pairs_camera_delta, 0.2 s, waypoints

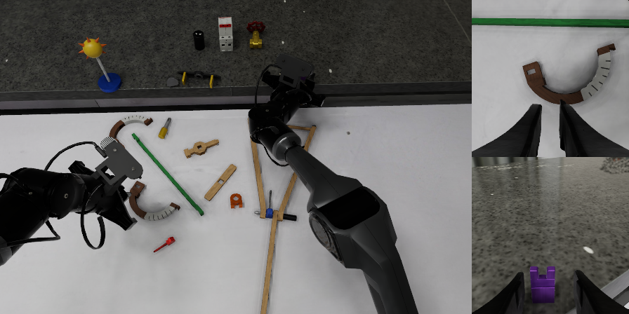R 168 -202 786, 51 -59 62, 85 46 -26, 34. L -225 72 629, 11 9 99, 71 69 -14, 14. Camera 710, 0 -48 -88

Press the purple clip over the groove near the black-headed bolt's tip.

R: position x=-2 y=-6 z=+1 rotation rx=+0.3 ry=-1.0 rz=-0.6 | L: position x=+0 y=+0 z=+0 grip=-1
